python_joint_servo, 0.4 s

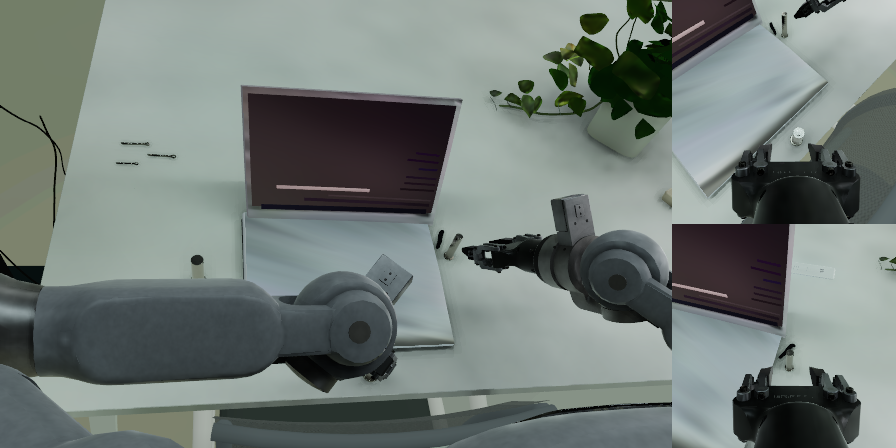R joints -49 36 -12 112 75 -40 35, 506 -214 99, 63 16 -76, 25 -97 0, 51. L joints 11 -45 62 -128 -109 39 -61, 324 8 108, 31 -30 -90, -69 -72 0, 52. Camera -3 197 847, 58 -18 -79, -10 -98 15
right.servo_j([-0.862, 0.632, -0.215, 1.962, 1.316, -0.701, 0.607])
right.gripper.move(0.051)
left.servo_j([0.185, -0.783, 1.080, -2.230, -1.908, 0.675, -1.060])
left.gripper.move(0.052)

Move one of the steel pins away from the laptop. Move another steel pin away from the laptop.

right.servo_j([-0.767, 0.618, -0.326, 1.924, 1.362, -0.660, 0.616])
right.gripper.move(0.050)
left.servo_j([0.124, -0.824, 1.150, -2.201, -1.923, 0.646, -1.046])
left.gripper.move(0.051)
